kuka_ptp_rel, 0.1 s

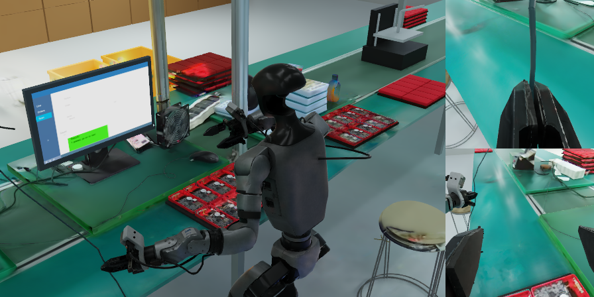R joints -57 -29 18 -44 88 58 -19, 202 92 271, 25 96 -16, 97 -25 0, 80. L joints 9 26 72 0 -22 28 -13, 114 542 107, 59 77 -22, 79 -61 -2, 3. Camera -796 1013 958, 64 -61 -47, -69 -72 0

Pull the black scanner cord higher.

R: PTP_REL {A1 -0.71, A2 0.65, A3 0.60, A4 0.53, A5 -0.15, A6 0.13, A7 0.04}
L: PTP_REL {A1 0.50, A2 -0.44, A3 0.04, A4 -1.56, A5 -0.40, A6 0.13, A7 -0.36}
L: GRIP(0.0)
